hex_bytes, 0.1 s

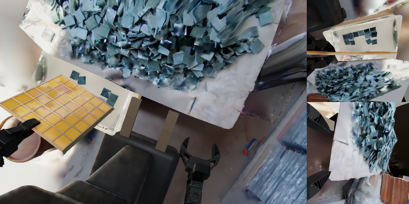R 116 818 -131, 20 58 79, 97 -3 -23, 94. L -513 712 -67, 32 81 49, 43 -59 69, 6. Camera 938, -9 100 2, 100 9 0

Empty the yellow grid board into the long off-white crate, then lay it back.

8008008008008008000007A782A7F97617A0872FFF
